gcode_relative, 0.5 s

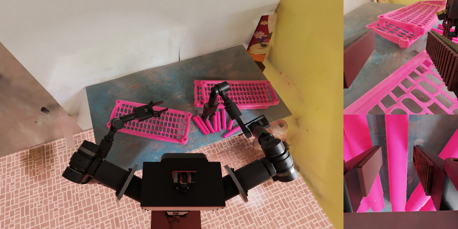R 491 -237 33, -7 -3 -100, 40 -92 0, 38. L 514 92 212, 48 -84 -26, -87 -50 0, 60. Camera -196 45 1408, 47 0 -88, 0 -100 0

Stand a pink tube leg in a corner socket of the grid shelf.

T1 G91 G1 X-0.7 Y-0.7 Z-9.6 A-0.4 B-0.2 C-0.4 S22.6
